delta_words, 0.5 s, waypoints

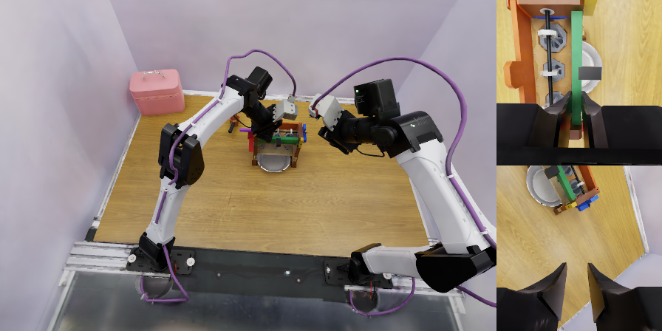R 246 550 449, -32 73 61, 48 -43 77, 30. L 86 688 561, 64 77 -4, -4 -1 -100, 12. Camera 843, 1 84 54, 100 -2 0

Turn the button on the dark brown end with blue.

R left 41 down 52 away 60 tipaway 15 cw 24 tipleft 14 close 1 L right 0 tipaway 0 close 12
